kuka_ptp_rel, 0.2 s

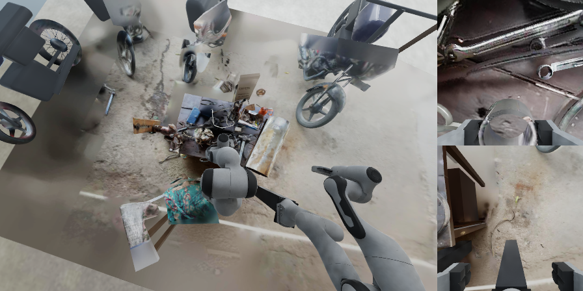R joints -1 -38 0 -159 0 120 44, 326 -303 303, -2 0 -100, 0 -100 0, 78. L joints -5 7 18 -162 -7 162 40, 325 386 68, -11 -3 -99, 43 -90 -2, 47. Camera 165 371 1144, 16 5 -99, 29 -96 0

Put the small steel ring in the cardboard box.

L: PTP_REL {A1 -1.83, A2 -1.37, A3 0.53, A4 2.80, A5 3.25, A6 -3.34, A7 -5.09}
L: GRIP(42.0)
